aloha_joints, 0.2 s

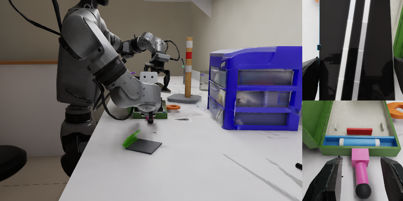R joints -12 -74 53 12 49 -43 52, 172 -155 41, 15 90 -42, 99 -16 0, 39. L joints -61 60 -44 -24 -30 67 -64, 232 68 85, -11 -52 -85, -98 -9 19, 73. Camera 85 -795 208, 14 97 -21, 99 -14 0
[-1.069, 1.052, -0.761, -0.414, -0.521, 1.163, -1.119, 0.91, -0.209, -1.293, 0.922, 0.205, 0.854, -0.751, 0.910, 0.49]

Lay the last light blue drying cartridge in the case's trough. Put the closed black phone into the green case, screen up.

[-1.164, 0.922, -0.884, -0.508, -0.448, 1.232, -1.054, 0.40, -0.204, -1.298, 0.921, 0.207, 0.858, -0.753, 0.911, 0.48]
